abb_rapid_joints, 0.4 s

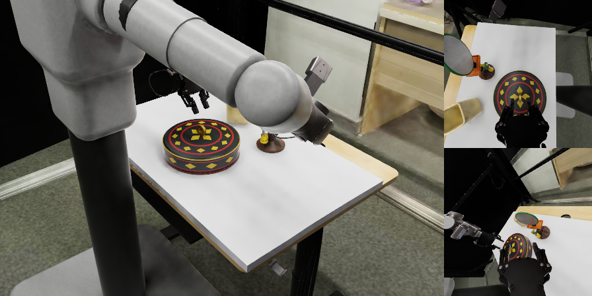R joints 39 81 -78 -105 94 5 30, 382 -177 221, 42 83 -37, 53 -55 -65, 62. L joints -65 49 96 -119 -52 44 -12, 306 21 154, 8 -52 -85, -99 -14 0, 33. Camera -359 -932 783, 51 66 -55, 79 -61 0
T_ROB_R: MoveAbsJ [39.2,80.6,-77.9,-104.8,94.1,5.1,30.1], vmax, fine, tool0;
T_ROB_R: g_MoveTo 62.3;
T_ROB_L: MoveAbsJ [-65.4,49.2,96.3,-118.6,-51.8,43.9,-12.3], vmax, fine, tool0;
T_ROB_L: g_MoveTo 32.7;

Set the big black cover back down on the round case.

T_ROB_R: g_MoveTo 62.9;
T_ROB_L: MoveAbsJ [-65.3,49.4,96.3,-118.8,-51.7,44.1,-12.4], vmax, fine, tool0;
T_ROB_L: g_MoveTo 32.6;
